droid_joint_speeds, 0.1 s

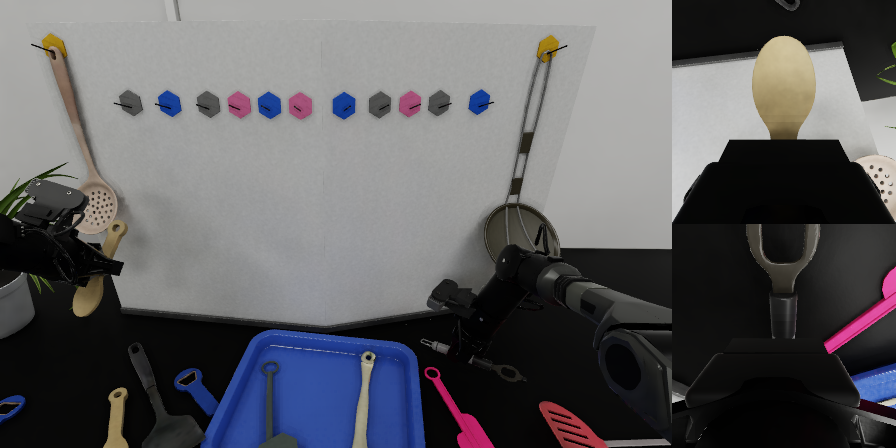R joints -3 129 -103 19 65 -64, 474 -264 44, 17 24 -96, -81 59 1, 16. L joints 10 99 -89 -17 41 33, 484 345 251, 75 -6 -66, 19 97 13, 21. Camera 1 -12 549, 90 -4 -43, -5 -100 0

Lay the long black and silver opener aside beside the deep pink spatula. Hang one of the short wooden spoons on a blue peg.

[-0.14, 0.12, 0.01, 0.09, -0.05, -0.22, 1.00, -0.25, -0.14, -0.15, -0.30, -0.49, -0.10, 1.00]
